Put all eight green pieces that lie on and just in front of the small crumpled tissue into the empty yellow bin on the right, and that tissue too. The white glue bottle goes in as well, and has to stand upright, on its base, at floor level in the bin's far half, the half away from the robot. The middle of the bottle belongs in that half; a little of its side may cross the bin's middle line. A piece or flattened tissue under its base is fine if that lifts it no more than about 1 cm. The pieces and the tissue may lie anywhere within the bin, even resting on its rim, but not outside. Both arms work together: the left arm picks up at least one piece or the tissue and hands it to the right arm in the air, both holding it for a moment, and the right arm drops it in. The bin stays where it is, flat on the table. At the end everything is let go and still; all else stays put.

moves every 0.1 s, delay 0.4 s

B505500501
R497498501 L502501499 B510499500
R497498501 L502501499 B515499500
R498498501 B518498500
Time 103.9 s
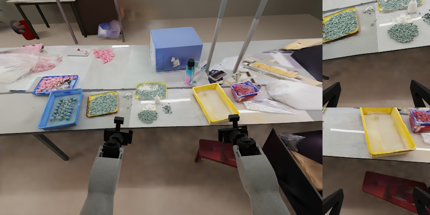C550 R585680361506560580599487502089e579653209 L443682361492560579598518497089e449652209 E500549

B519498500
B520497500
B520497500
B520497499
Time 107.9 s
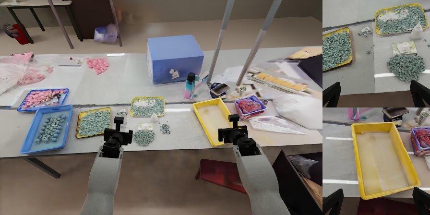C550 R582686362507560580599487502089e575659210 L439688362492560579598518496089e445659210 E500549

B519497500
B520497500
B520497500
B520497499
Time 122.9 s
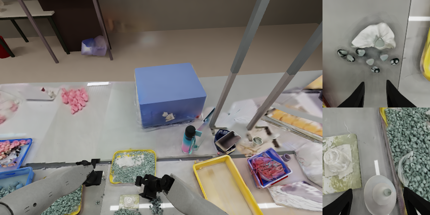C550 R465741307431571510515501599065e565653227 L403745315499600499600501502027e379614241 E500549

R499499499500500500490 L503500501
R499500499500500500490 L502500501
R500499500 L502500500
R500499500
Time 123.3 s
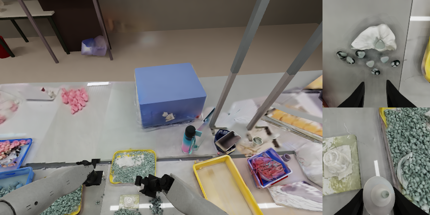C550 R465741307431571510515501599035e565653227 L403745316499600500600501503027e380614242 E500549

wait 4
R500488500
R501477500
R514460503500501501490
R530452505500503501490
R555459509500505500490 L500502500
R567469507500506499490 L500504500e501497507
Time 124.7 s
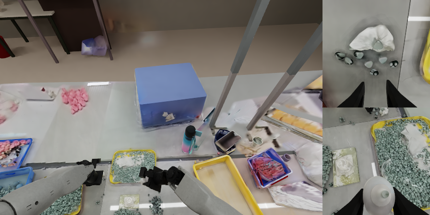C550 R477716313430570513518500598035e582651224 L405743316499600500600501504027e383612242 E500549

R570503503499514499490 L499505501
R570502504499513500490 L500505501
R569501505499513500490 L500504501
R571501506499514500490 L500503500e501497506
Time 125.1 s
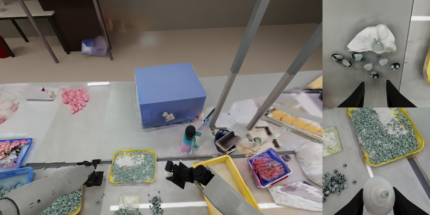C550 R507712317434571526536499593035e599648214 L405745316499600500600501504027e384612244 E500549

R571501506499514500490 L499502500e500496507
R569501505500514500490 L499500504
R567503505500515500490 L499501503
R564505505499516500490 L500502501
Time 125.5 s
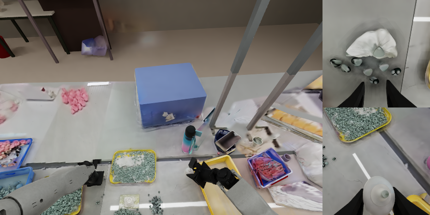C550 R535712321441571538554500584035e609645204 L405747316499600500600501504027e385613245 E500549

R548525502499510500490 L500502501
R535545500499505500490 L500502500
R517555498 L499503499
R504550501 L500503498
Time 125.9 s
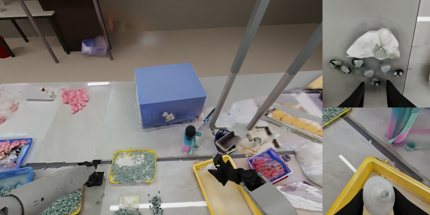C550 R564711326450571551571499570035e614642198 L405747317499600500600501504027e385612247 E500549

R497531504 L500503498
R498516504 L501503498e500497505
R501507505 L501503499501500500479e500497506
R502507503 L500502500501500501479
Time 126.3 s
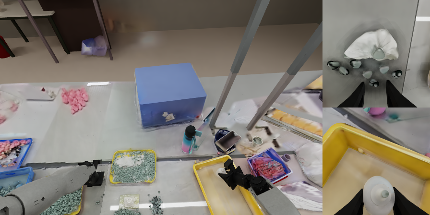C550 R578729325455572553576500565035e614642198 L405748317500600500600500504027e385612247 E500549

R503508502 L498502495500500501491
R502507501 L498502495
R501504501 L497501496
L498501496
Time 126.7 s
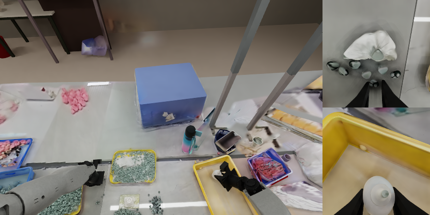C550 R575736325454571553576501565035e609644202 L405747318500600501600500505013e385611248 E500549

R500499502 L498501496
L498501496
L499502496
L499502497
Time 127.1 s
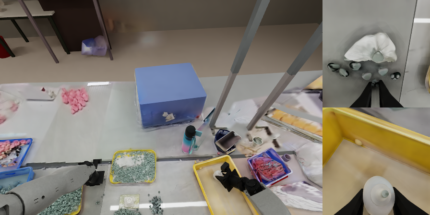C550 R577738325454572553576500565035e609644203 L405747318500600501600500505010e385612248 E500549

L499501497
L499501497
L499501497
L500501497
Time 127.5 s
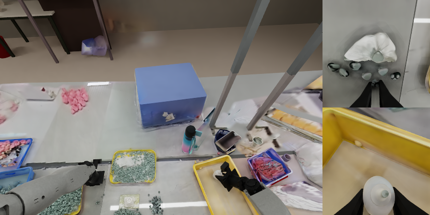C550 R577738326454571553576500565035e609644203 L405747318500600501600500505010e385612248 E500549

L500501498
L499501498
L500501498
L500501498
L500500498
L500500498
hold
L500501498
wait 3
R500500500500500500536 L497496501
R500500500500500500536 L495492503
R500500500500500500525 L496482504
R500501499500500500506 L496472508
R505494493 L513462505503501499500
R510486488 L527456500504502499500
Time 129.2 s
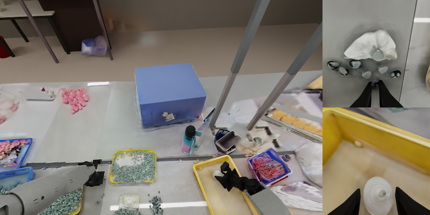C550 R577738326454571553576500565054e609644203 L405747317500600500600500505010e384611247 E500549

R519472476 L549463493505504498500
R531465465 L558474491505505498500
R542464460 L569483495505508496500
R546467460498498499500 L573487502506512495500
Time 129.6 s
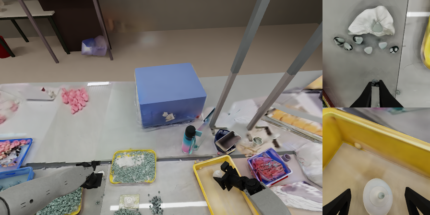C550 R576735326454570554576500565069e610644201 L407739311498600498600502502010e379606244 E500549

R547469461498497499476 L573488514508513496500
R549470463499498499476 L574488520508512496500
R550471464499498499488 L576488521507512496500
R547473463 L576486523507512496500e529524517
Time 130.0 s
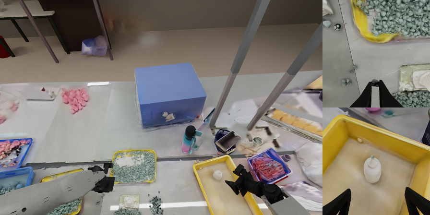C550 R589721316454570555576500565069e621636188 L429731305501600502600499492010e377605242 E500549

R538478469 L576486522507512496500e530523517
R529483474499498500500 L576488517507512495500
R517490480 L575490510506512496500
R510493488 L575488512507512496500
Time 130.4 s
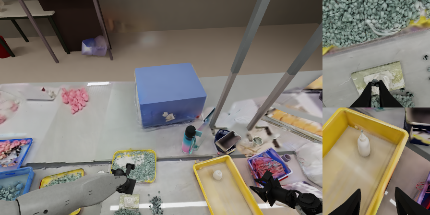C550 R610707304454570554575499566044e634623176 L456729306505600507596497474010e385612247 E500549

R504496492 L576487513507512496500
R503496495 L576486514507512495500
R502496497 L575486511507511496500
R499499498 L573487508506510496500
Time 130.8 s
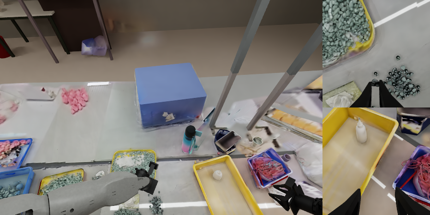C550 R622701295454571553574499567044e640613170 L483728307510599512590496457010e397621253 E500549

R498499499e494505498 L574488504506510496500
R499499500e493506498 L575488503506510496500
R499499500 L575488501506510496500
R498500499 L575487500506510496500
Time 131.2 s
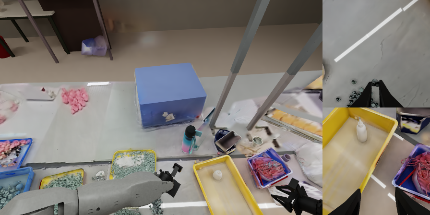C550 R623700294453571553574499567044e641612169 L512726307517597516581496442010e412627260 E500549

L574487499505510496500
L575488499505510496500
L575491499506512496500e556506506
Re494505499 L575493499507513495500e557505503
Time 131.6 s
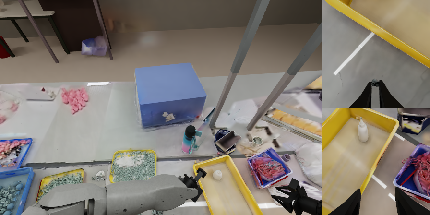C550 R623700294452571552574500568044e640613168 L538725302522596518571497430010e430633265 E500549

Re493506499 L565512499504507496500
L556530498501502498500
L538534501e552508481
L528530505e542508478
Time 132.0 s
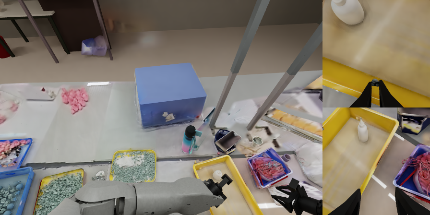C550 R623699294453571552574500568044e639613168 L565725299528594520558500418010e450636267 E500549

L516519504
L509508505
L505499510502499498511
Re493506499 L504494514503498498511e502502495
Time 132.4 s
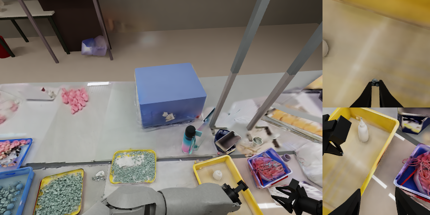C550 R623700294453571552574500567044e638614168 L583736296530593520553501415010e470639263 E500549

Re492507499 L500482513502499498508e491503496
L494474509
L478461509
L464451516
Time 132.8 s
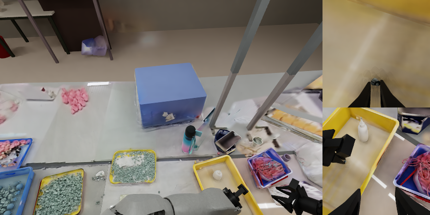C550 R623699294453571552574500568044e638614168 L585743294530593520553501415015e475640259 E500549

L449460524500493500500
L442474527498488501500
L434490526497486502500
Re494505499 L429501519496486502500e446493499
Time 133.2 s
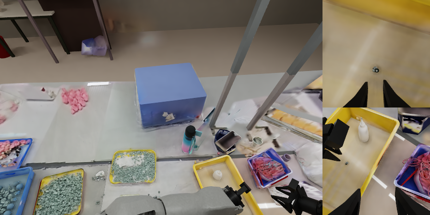C550 R623700294452571552574500567044e636616167 L582731293531593519553500415019e467642258 E500549

Re493506499 L426504516496486502500e445489501
L425500526498486502500
L426495534499485502500
L428496530498485502500
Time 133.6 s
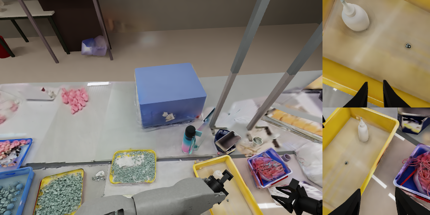C550 R623699294453571552574500568044e636616167 L560722301526595519565497424019e447642256 E500549

L429499523497486502500e455482498
L428501519497486502500e456480499
L426498525498486503500
Re494505500 L425495533499485503500
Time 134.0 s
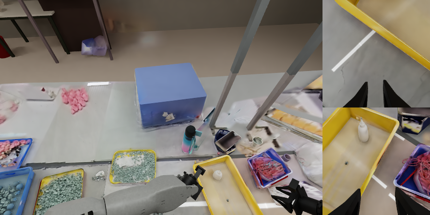C550 R623699294453571552574500567044e635617167 L531724306519597517578496437019e427638253 E500549

Re493506499 L427495531499485502500
L428496526498485502500
R499501499 L427498523498485503500e467476499
L427499523498486503500e470475501
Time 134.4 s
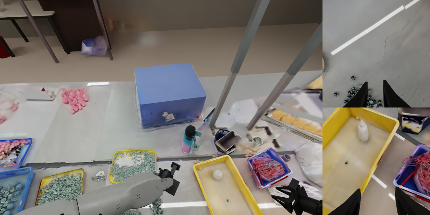C550 R623699294453571552574500568044e634617167 L503726309513598512588494453019e411632250 E500549

L425497526498486503500
L425493533499484503500
L427494532499484503500
L429498526498486502500
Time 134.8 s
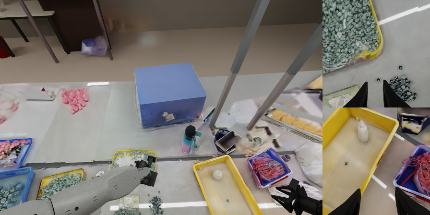C550 R623699294453571552574500567044e633618166 L476727314507599508595495471019e398625247 E500549

Re493505500 L429502524499490502500
Re493506500 L427503523501493502500
L429504523501494502500e487482508
L430505522501493502500e491484510
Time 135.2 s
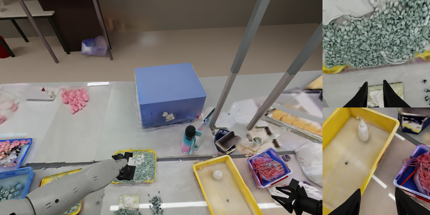C550 R623700294453571552574500568044e633619166 L447729320502600503600498490019e390618245 E500549

L447500524502494502500
L464497524503495501500
L485497520503498499500
L495498517503499499500
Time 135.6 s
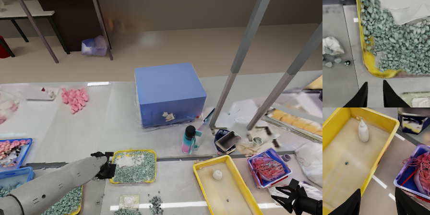C550 R623700294452571552574500568044e631620166 L420734322500600498600500499019e385613245 E500549

L501498515e502495512
Re494505500 L501499515e502494513
Re494505500 L500496520504499499500
L498495524505499500500
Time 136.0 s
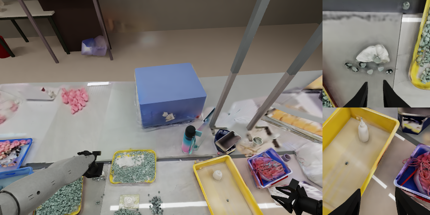C550 R623699294453571552574500568044e631620166 L405737325498600498600502505019e384611247 E500549

L501497520504499500500
L503500517503499499500
L504500516503500499500e504497512
L503500515503500499500e503496512
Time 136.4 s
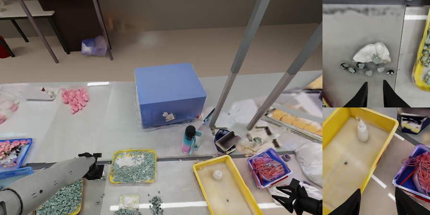C550 R623699294453571552574500568044e630621166 L405740323499600497600502504019e385611249 E500549

L502494519504499499500
L502490523505498499500
L502490520504499499500
L502492516503499500500
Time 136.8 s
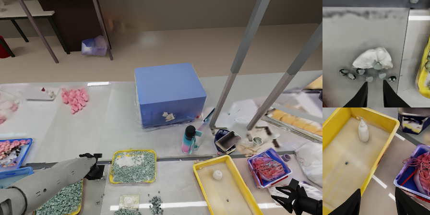C550 R623700294452571552574500568044e630621166 L405743323498600496600502503019e386611251 E500549

L502492516503499500500
L502492516503499499500
L502493514503500499500
L501496508
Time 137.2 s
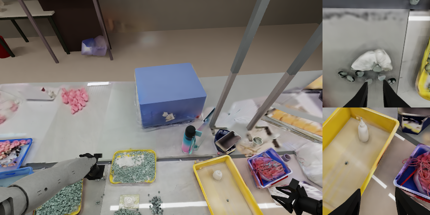C550 R623699294453571552574500568044e630621166 L405743324499600497600501504019e387611252 E500549

L500499502
hold
hold
L500502500
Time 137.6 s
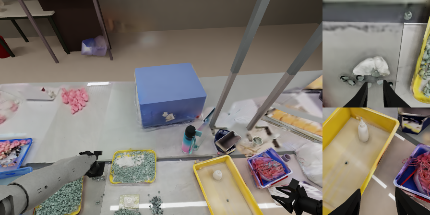C550 R623699294453571552574500568044e629621166 L405741327499600500600501505019e387611253 E500549

L500504500
L501506500
L502506500
L502506500
L501506500e503499507
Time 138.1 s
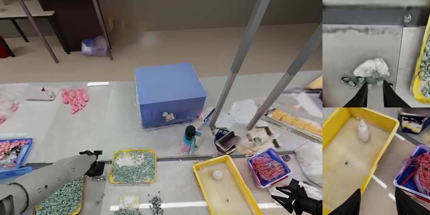C550 R623699294453571552574500568044e629621166 L405741328499600500600501504019e387611253 E500549

L501505499e502497508
L501502502
L501498508
L500499506
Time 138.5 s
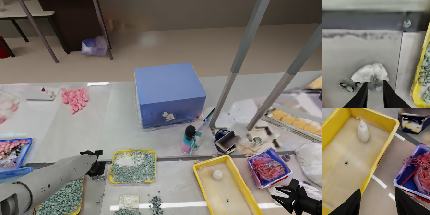C550 R623699294453571552574500568044e629621166 L405743328499600500600501505019e388612254 E500549

L501502501
L501503500
L501503499500500500487
L501502498500500500487
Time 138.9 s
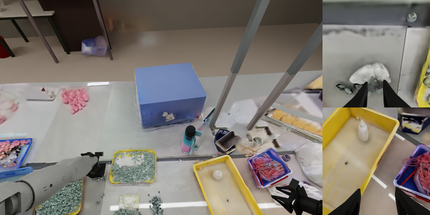C550 R623699294453571552574500568044e629621166 L405745327499600500600501504019e389611255 E500549

L502502499500500500494
L501501499
hold
hold
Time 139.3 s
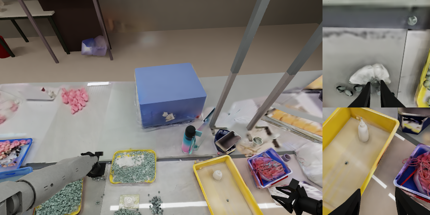C550 R623699294453571552574500568044e629621166 L405745328499600500600501505011e389612256 E500549

L498497501
L495493503
L495483502
L496474501
L507467487501501500500
L517465475502502500500
L532477457501503498500
L538490447500504499500
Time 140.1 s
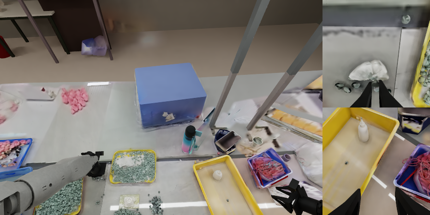C550 R623699294453571552574500568044e629621166 L406743328500600500600500504009e387610255 E500549

L550497452500508499500
L562497464501510497500
L567494488504512497500
L570493503505513497500
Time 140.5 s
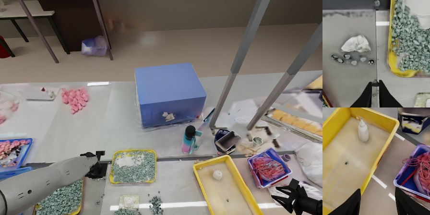C550 R623699294453571552574500568044e629621166 L415730320499600504600501501009e378603248 E500549

L573493509505513496500
L574493509505513496500
L572494507505513497500e528524513
L571494505504513497500e530525512
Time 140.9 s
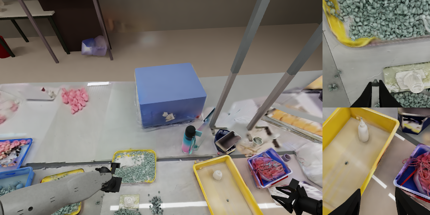C550 R623699294453571552574500568044e629621166 L438730307502600505599499487009e379605245 E500549

L572495501504513497500
L572497497503513497500
L573496496503514497500
L572494499504514497500
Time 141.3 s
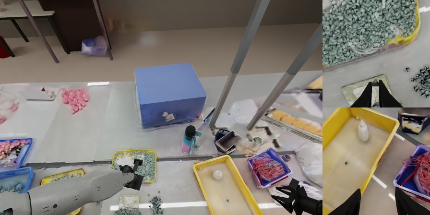C550 R623699294453571552574500568044e629621166 L466727312507599513595497469009e389613252 E500549

L572493501505512497500
L570494499505511498500
L571495493504512498500
L572495489503513498500
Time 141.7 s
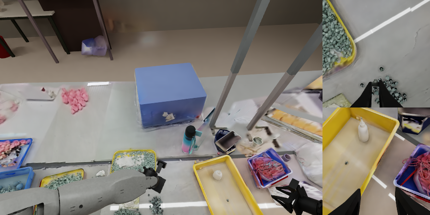C550 R623699294453571552574500568044e629621166 L494726310514598515587495451009e402622258 E500549

L571495489504512498500e546517507
L571494490504512497500e548517504
L571496485503511497500
L569499481503512498500
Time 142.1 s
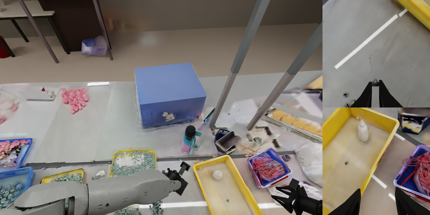C550 R623699294453571552574500568044e629621166 L521725309519596519578496438009e418628264 E500549

L570502481504514497500
L570502484504515497500
L560517492504509498500e556510492
L552532497502502499500e560515480
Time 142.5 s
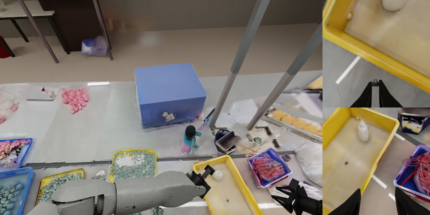C550 R623699294453571552574500568044e629621166 L548723306525594522567499426009e436633267 E500549

L533539492
L521540481497501501500
L509526492
L504513500e511508483
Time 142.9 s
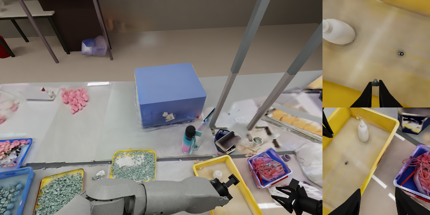C550 R623699294453571552574500568044e629621166 L573727302532592523554502416009e457636268 E500549

L501503505501499500512e503508484
L498504498499499500512
L493496489498501501508
L489483496
